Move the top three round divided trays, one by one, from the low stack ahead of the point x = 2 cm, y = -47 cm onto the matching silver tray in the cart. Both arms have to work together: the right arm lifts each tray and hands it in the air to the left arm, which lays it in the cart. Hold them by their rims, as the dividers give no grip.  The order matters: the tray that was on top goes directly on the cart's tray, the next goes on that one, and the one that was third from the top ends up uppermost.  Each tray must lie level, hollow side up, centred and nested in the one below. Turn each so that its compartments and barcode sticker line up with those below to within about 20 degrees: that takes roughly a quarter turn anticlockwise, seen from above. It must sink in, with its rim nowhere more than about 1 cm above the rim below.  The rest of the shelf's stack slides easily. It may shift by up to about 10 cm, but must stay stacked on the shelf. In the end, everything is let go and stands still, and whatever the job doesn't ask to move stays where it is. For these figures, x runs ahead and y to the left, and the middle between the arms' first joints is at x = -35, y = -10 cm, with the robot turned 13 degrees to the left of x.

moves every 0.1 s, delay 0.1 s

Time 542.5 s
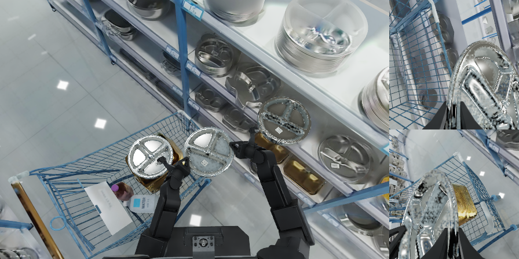C566 R538768355436554554574562525011e602762262 L490780342535544583555419519012e445780236

R501497500 L499498501501500500489
R501498500 L499498501
R501497501 L499498501
R501497501
R501498500
R501498500
R501497500
R501498501
R501498501
R501498501
R501498500
R501498500
R501498500
R501498500
R501498500500500500532
R501498501500500500532
R501498501501500500526
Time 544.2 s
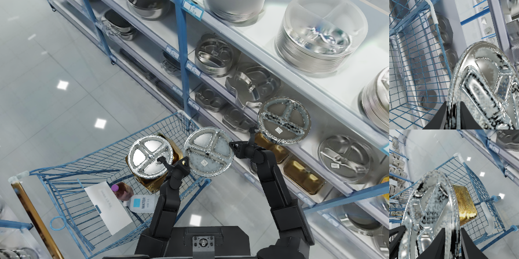C566 R538768355436554555574562525026e602762262 L490780342536543583555419518012e445780236

R501499500500500500507
hold
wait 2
R507487502
R513475504501501499500
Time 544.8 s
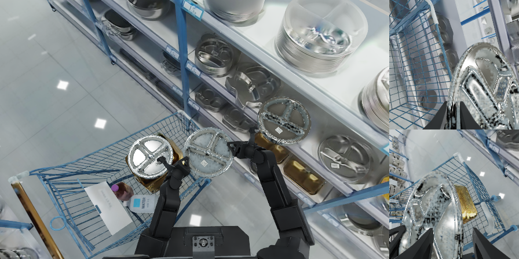C566 R538768355436555554574562525042e602762262 L490780342535543583555419519012e445780236

R522464509505502496500 L490501499499495500490
R530463511506502492500 L480502499498490501490
R531469510505503492500 L477502498498488501490
R533475509504503492500 L477502498498488501490e502500494
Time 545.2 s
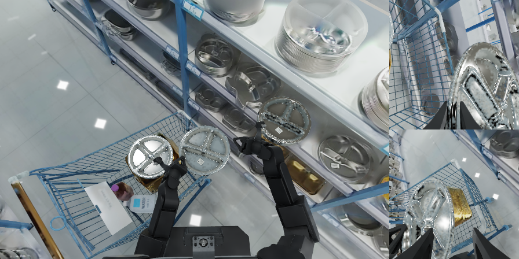C566 R545758357440557556578558525042e606758264 L483780343527545585555420524012e445780236

R535479508504502492500 L479504496498487500490e504501493
R539480509504503491500 L479504496498488500490
R541483510504504491500 L478506495497488500490
R541486510504504491500 L478506495497487500490
